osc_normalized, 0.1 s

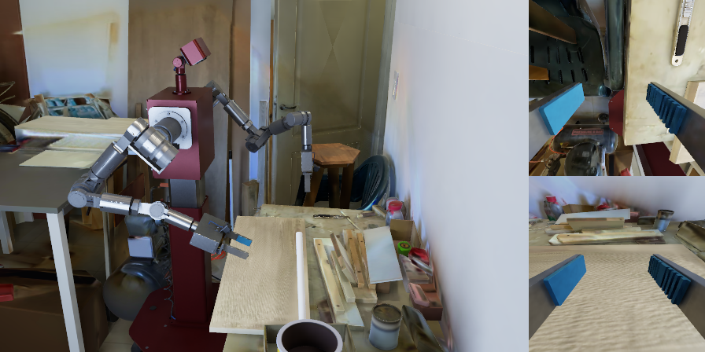R 283 -390 114, 92 0 -39, 0 -100 0, 74. L 466 232 89, 5 -10 -99, 1 -100 10, 74. Camera 477 -1713 842, -10 93 -34, 99 10 0

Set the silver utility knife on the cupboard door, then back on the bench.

[0.000, 0.000, 0.000, 0.000, 0.000, 0.000, -1.00, 0.081, -0.124, -0.034, 0.015, -0.052, 0.001, -1.00]
